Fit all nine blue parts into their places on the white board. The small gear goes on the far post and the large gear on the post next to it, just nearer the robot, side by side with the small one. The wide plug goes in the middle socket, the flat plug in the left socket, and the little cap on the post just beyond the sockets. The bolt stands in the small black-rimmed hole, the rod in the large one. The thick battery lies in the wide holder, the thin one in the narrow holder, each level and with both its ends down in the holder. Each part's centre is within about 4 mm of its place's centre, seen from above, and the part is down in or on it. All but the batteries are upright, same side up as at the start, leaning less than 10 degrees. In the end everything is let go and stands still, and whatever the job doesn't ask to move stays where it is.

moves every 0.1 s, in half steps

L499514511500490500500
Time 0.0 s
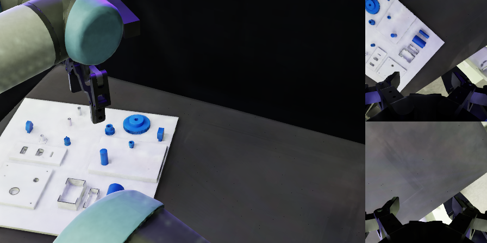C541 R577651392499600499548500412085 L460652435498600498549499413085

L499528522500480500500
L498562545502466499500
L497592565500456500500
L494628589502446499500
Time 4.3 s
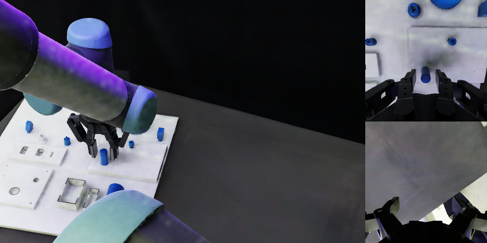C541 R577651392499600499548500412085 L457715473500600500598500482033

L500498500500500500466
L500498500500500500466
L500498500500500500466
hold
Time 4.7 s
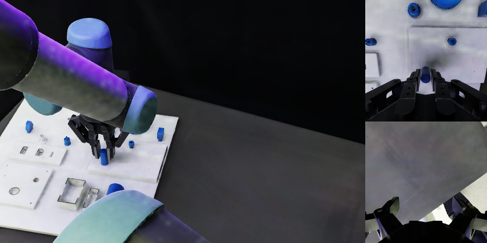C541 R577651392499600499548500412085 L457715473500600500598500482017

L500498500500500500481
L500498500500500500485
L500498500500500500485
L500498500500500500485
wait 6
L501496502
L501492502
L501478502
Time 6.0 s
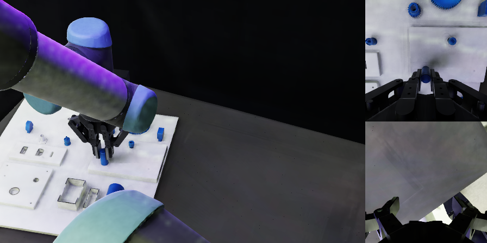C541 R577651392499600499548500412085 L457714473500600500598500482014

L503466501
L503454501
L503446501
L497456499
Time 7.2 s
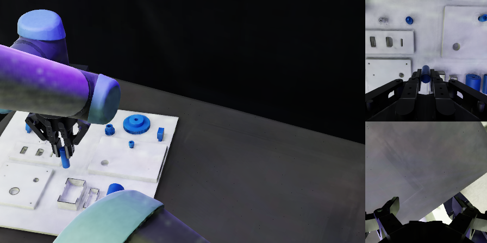C541 R577651392499600499548500412085 L435706464500600500598500482014

L321526415
L358532430
L390534444
L428526463
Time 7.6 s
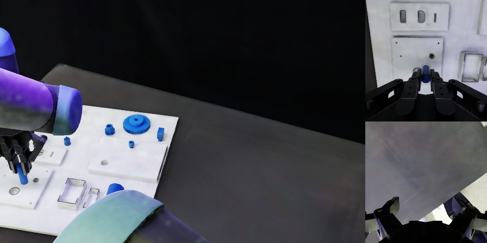C541 R577651392499600499548500412085 L417709455500600500598500482014

L459518478
L478512486
L489508493
L496506495
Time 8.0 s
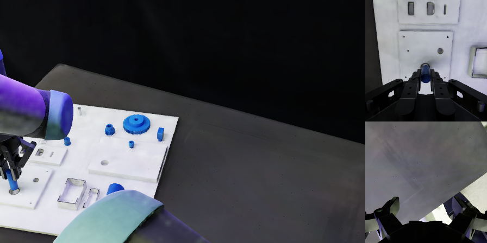C541 R577651392499600499548500412085 L413710453500600500598500482014

L497506497
L499504496
L499504498
hold
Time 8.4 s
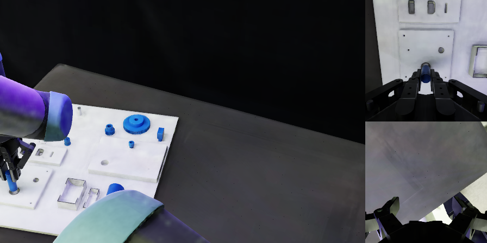C541 R577651392499600499548500412085 L413711453500600500598500482014

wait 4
L500500500
L500502500
L500504500
L500508500
L500508500
L500510500
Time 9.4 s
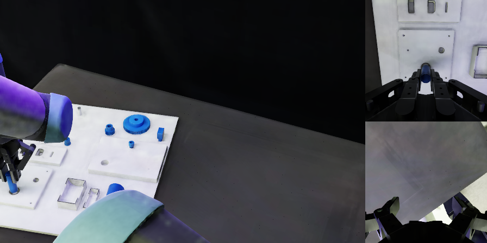C541 R577651392499600499548500412085 L413712453500600500598500482014

L500508500
L500508500
L500508500
L500508500
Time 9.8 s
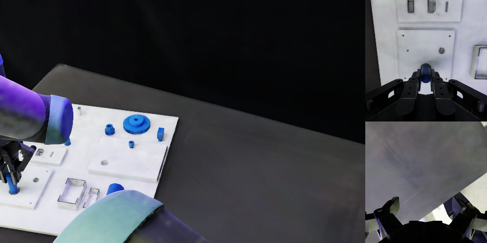C541 R577651392499600499548500412085 L413713453500600500598500482014

L500506500
L499504498
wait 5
L500506500
L500510500
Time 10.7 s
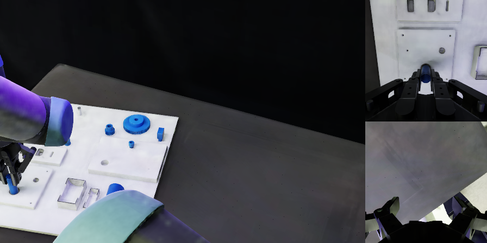C541 R577651392499600499548500412085 L412713453500600500598500482014

L500512500
L501510502
L501506502500500500514
L501504502500500500509
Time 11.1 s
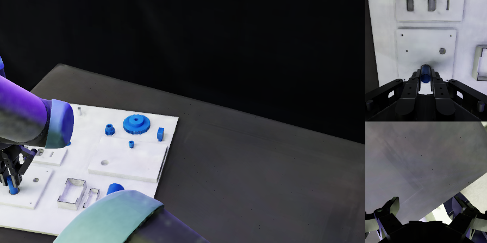C541 R577651392499600499548500412085 L412715453500600500598500482014

L500500500500500500509
L500498500500500500509
L500484500
L500470500
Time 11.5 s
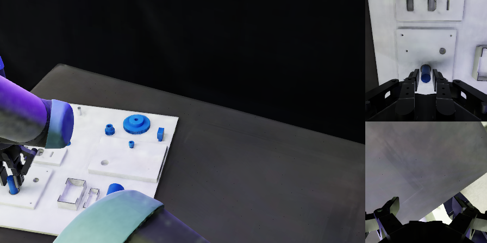C541 R577651392499600499548500412085 L412714453500600500598500482023

L500452500
L501438502
L509448501
L515460501
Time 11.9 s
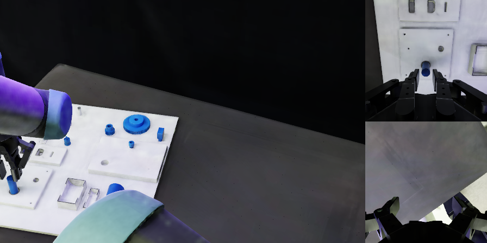C541 R577651392499600499548500412085 L413709452500600499598500482023

L548474498500500500521
L578484494500498500521
L626490487502496499521
L666494479502494499521
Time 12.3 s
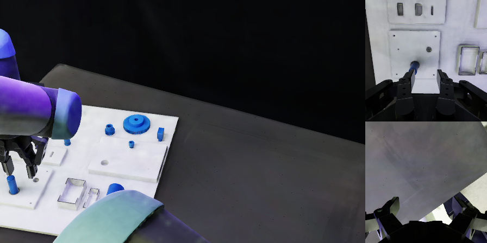C541 R577651392499600499548500412085 L421707452500600499599500483041

L698496473500492500508
L717498468500492500500
L711512468500492500500
L698524468500494500500
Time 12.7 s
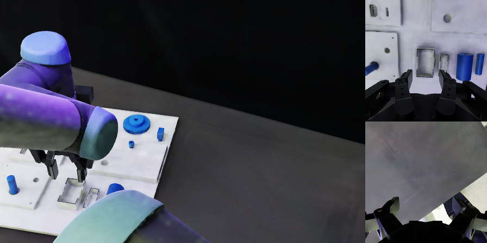C541 R577651392499600499548500412085 L446707449500600499599500486045

L658530474
L622532480
L578524486
L545516491
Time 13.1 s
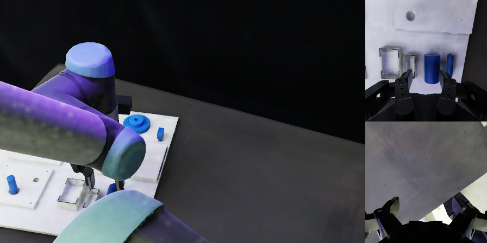C541 R577651392499600499548500412085 L461711446500600500599500487045

L525508494
L512504498
L508500497
L504500499
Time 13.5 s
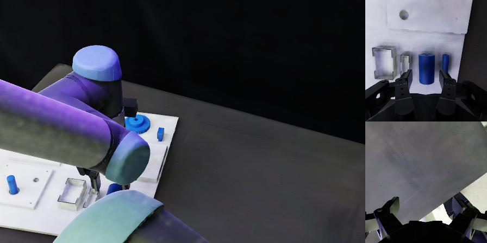C541 R577651392499600499548500412085 L464712446500600500599500487045

hold
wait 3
L500510500500498500500
L501520502
L501532502
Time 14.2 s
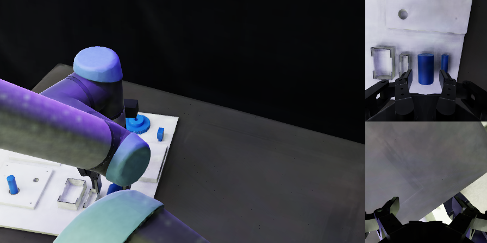C541 R577651392499600499548500412085 L464713446500600500599500488045

L500540500
L500540500
L500536500
L500526500
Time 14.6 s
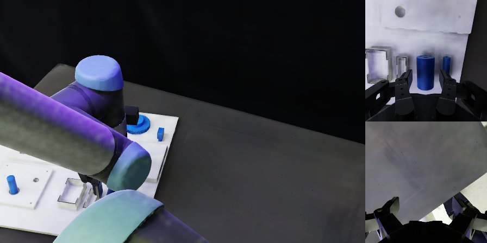C541 R577651392499600499548500412085 L464717446500600500599500488045

L500516500
L498510501
L498506501
hold
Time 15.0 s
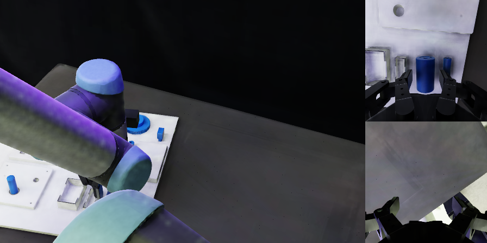C541 R577651392499600499548500412085 L464719446500600500599500488045

hold
hold
hold
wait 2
L500498500500500500460
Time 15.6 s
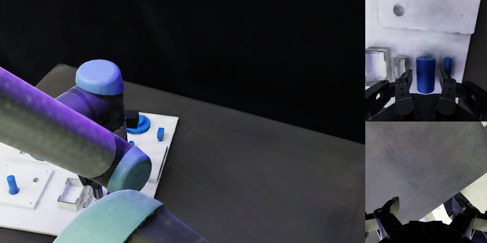C541 R577651392499600499548500412085 L464719446500600499599500488045

L500498500500500500460
L500498500500500500460
hold
L494484502500500500469
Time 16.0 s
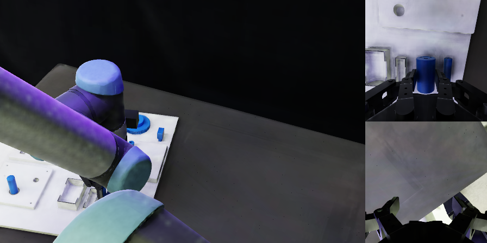C541 R577651392499600499548500412085 L464719446500600499599500488030

L486470503500500500470
L455452511500504500470
L428438518500506500490
L400450528502510499490
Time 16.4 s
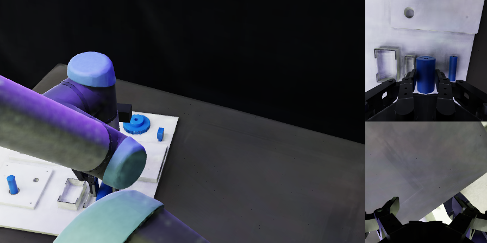C541 R577651392499600499548500412085 L459715447499600499599500487030

L378468533502510499490
L391488528502510499490
L409504525500508500490
L440508516
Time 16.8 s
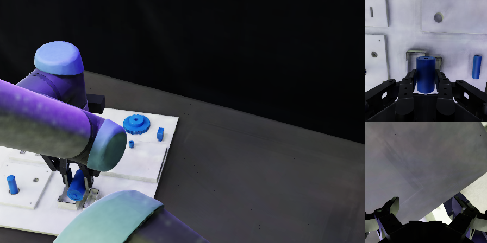C541 R577651392499600499548500412085 L446712450499600499599500483030

L464508512
L482504508
L492500507
L498498507
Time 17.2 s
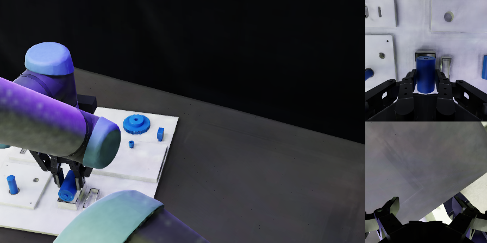C541 R577651392499600499548500412085 L442713450499600499598500482030

L502498506
L502498506
L501498504
hold
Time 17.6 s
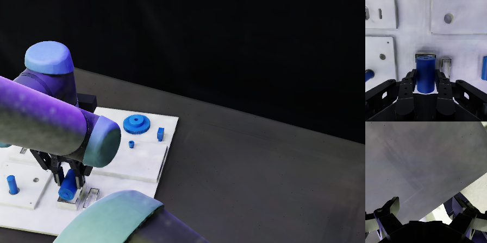C541 R577651392499600499548500412085 L443713451499600499598500482030

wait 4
L499504498
L499506498500502500490
L499512498
L499518496
L499520496
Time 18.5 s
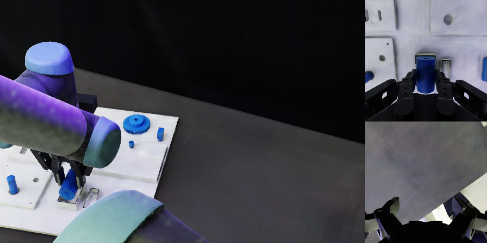C541 R577651392499600499548500412085 L443714451500600500598500481030

L499522496
L499522496
L499520496
L498516494
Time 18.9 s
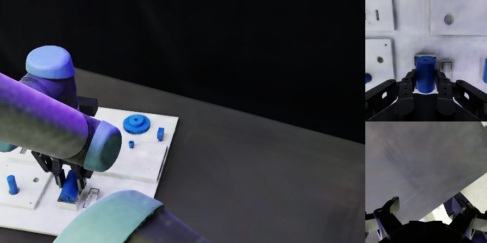C541 R577651392499600499548500412085 L443716452500600500598500481030

L498512494
L498508494
L498506494
L498506494
L498506494
L498506494
L498506494
L498506494
L498506494
L498506494
L498506494
L498506494
L499500496
L500494500494500502490
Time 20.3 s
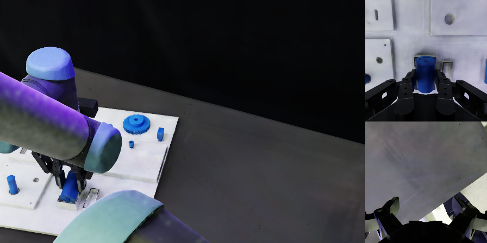C541 R577651392499600499548500412085 L443716452500600500598500481030

L500490500486500503490
L499486498478500503490
L499486496472498505490
L498486494466498505490
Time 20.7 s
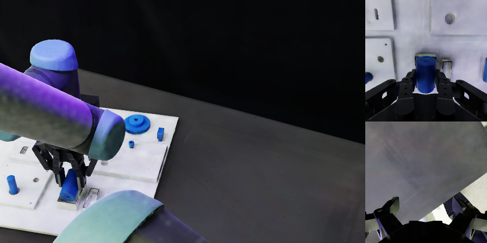C541 R577651392499600499548500412085 L443715452498600493598500481030

L498490494466498505490
L498492494464498506490
L498496494470500506490
L498498494476500504490
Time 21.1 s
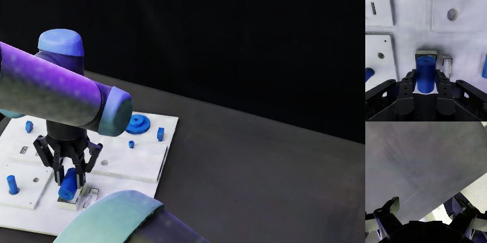C541 R577651392499600499548500412085 L442714452496598479598500482030

L499500496484500503490
L501500496490500501490
L501502497494500500490
hold
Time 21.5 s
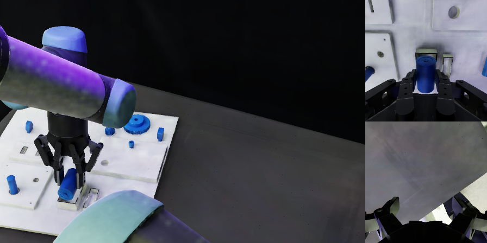C541 R577651392499600499548500412085 L442714451495596474598500482030

hold
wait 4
L499502498
hold
L499506498
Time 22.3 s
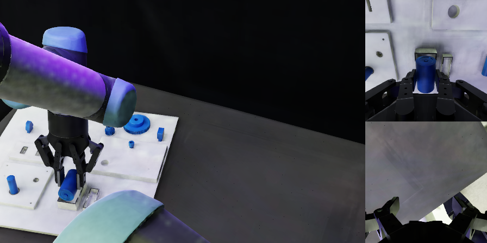C541 R577651392499600499548500412085 L442714451495596473598500482030

L499510498
L500512500
L500514500
L500514500
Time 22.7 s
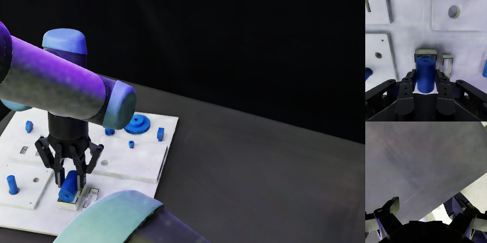C541 R577651392499600499548500412085 L443715451495596474598500482030

L499512503
L498510501
L498508501
L500504500
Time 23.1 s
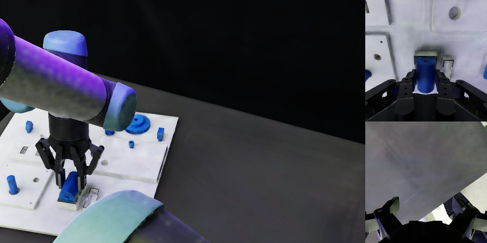C541 R577651392499600499548500412085 L443716451495596474598500482030

L499504498
hold
hold
L499500498500500500514
L499498498500500500509
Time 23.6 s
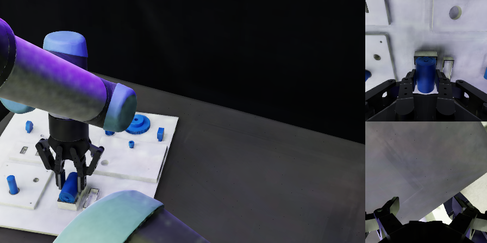C541 R577651392499600499548500412085 L443716451495596473598500482030

L500498500500500500509
L500498500500500500509
L500496500500500500505
L500494500
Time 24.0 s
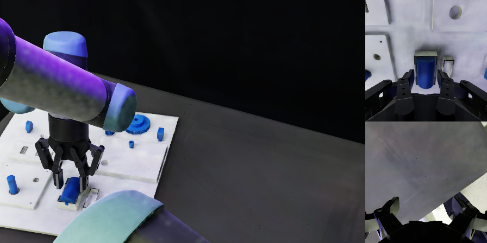C541 R577651392499600499548500412085 L442716451495596473598500482039

L500482500
L500468500
L501460502
L503456503
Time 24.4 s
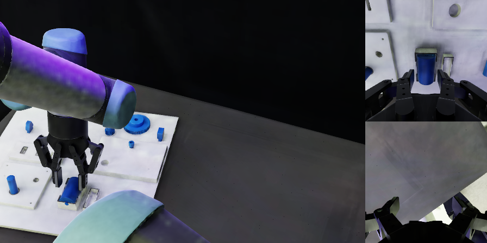C541 R577651392499600499548500412085 L442714451495596473598500482039

L523464500506498500500
L545474495512498498500
L590486486522494497490
L630494479532492495490
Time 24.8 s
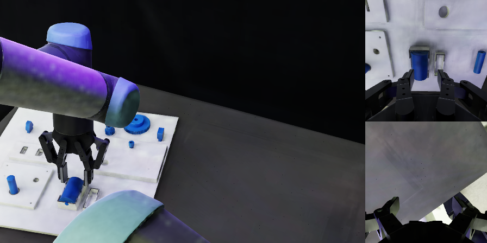C541 R577651392499600499548500412085 L447711450496597477599500483039

L655512473540490493490
L669526468542490494490
L645532472538492493500
L619532477530494494500
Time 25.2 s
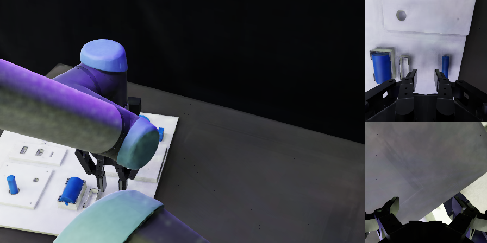C541 R577651392499600499548500412085 L466714447498600493599501487029

L579524484520496495500
L547514490511498496500
L525508494506498498500
L512504498
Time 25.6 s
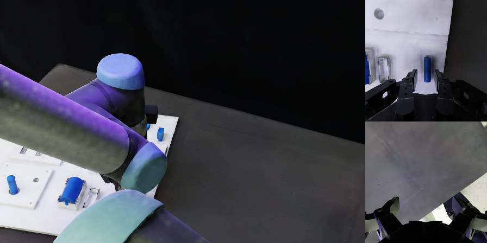C541 R577651392499600499548500412085 L473716445500600499599500488029

L506502498
hold
hold
hold
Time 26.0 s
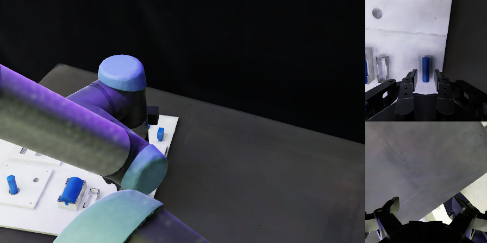C541 R577651392499600499548500412085 L474716445500600500599500488029

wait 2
L499512503
L501522502
L501530502
L501532502
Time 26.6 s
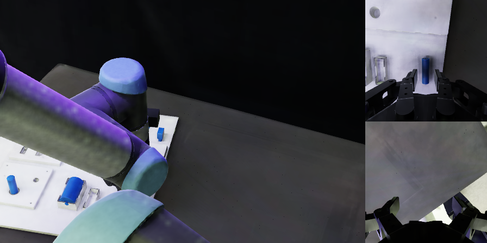C541 R577651392499600499548500412085 L474718445500600500599500489029

L499526503
L498518501
L498510501
L498504501
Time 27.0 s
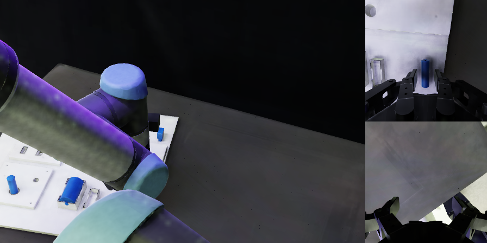C541 R577651392499600499548500412085 L474720445500600500599500489029

hold
hold
hold
L500500500500500500470
L500500500500500500470
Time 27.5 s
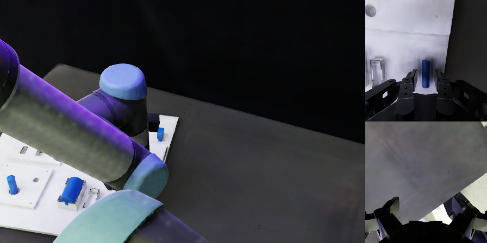C541 R577651392499600499548500412085 L474721445500600500599500488029

L500500500500500500470
hold
L500500500500500500485
L500500500500500500487
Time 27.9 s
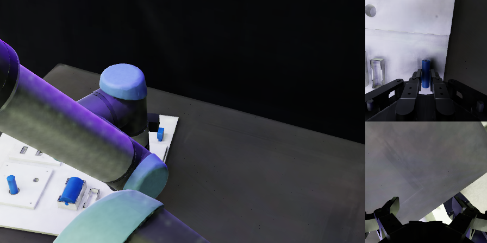C541 R577651392499600499548500412085 L474721445500600500599500488013

L500500500500500500487
L500500500500500500487
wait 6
L496486501
L494472500
L465458503500502500490
L441446507500506500490
L406460511500508500490
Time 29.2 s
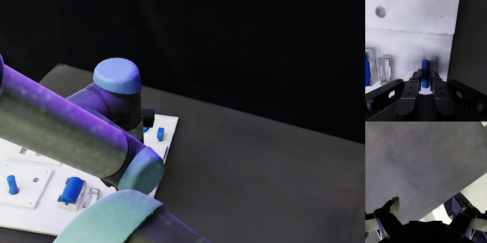C541 R577651392499600499548500412085 L470717446499600499599500488013

L378478514502512499490
L384498514502510499490
L398512511502510499490
L430514507500506500490
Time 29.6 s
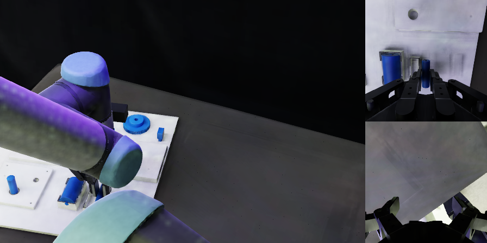C541 R577651392499600499548500412085 L457716447500600500599500483013

L457510504
L477506501
L490502501
L496500501
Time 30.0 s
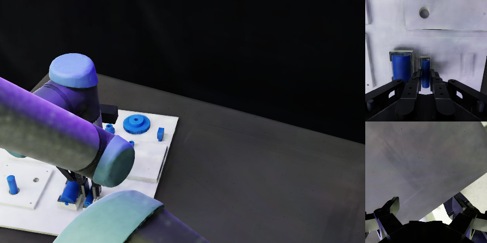C541 R577651392499600499548500412085 L453717448500600500598500482013

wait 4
L502502499
L500504500
L500506500
L500508500
